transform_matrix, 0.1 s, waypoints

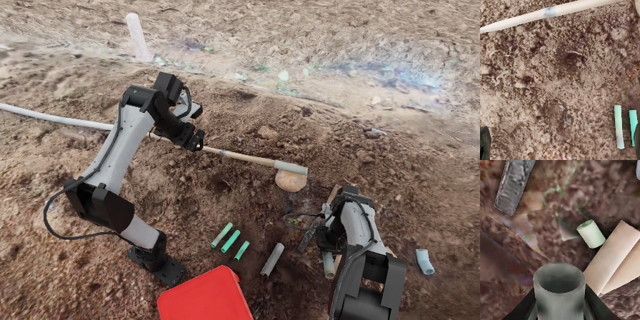R 290 -184 446, -5 3 -100, 45 -89 -5, 27. L 278 313 670, 45 1 -89, 2 -100 -1, 98. Camera -143 -142 1254, 56 35 -75, 53 -85 0
right matrix: 0.893 0.446 -0.053 0.290 0.448 -0.893 0.034 -0.184 -0.032 -0.054 -0.998 0.446; gripper: 0.027
left matrix: 0.894 0.020 0.448 0.278 0.015 -1.000 0.014 0.313 0.448 -0.006 -0.894 0.670; gripper: 0.098

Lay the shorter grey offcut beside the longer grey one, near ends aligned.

right matrix: 0.983 0.180 -0.017 0.250 0.180 -0.984 0.009 -0.141 -0.015 -0.012 -1.000 0.446; gripper: 0.020
left matrix: 0.893 0.019 0.450 0.278 0.015 -1.000 0.012 0.313 0.450 -0.004 -0.893 0.671
